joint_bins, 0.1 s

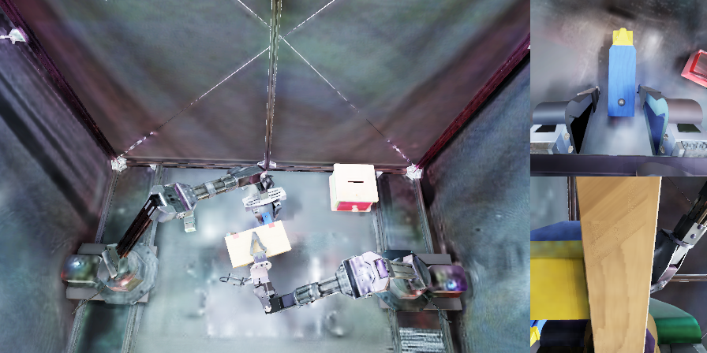R joints 13 39 3 -93 88 42, 102 40 151, 96 28 1, -1 -1 100, 15. L joints 34 42 -22 -24 75 -71, 203 -5 36, -37 -15 -92, -37 93 -1, 45. Camera -226 22 1221, 45 -1 -89, 2 -100 2

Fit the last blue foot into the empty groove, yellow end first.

128 128 128 128 128 128 0 128 128 129 128 127 128 82
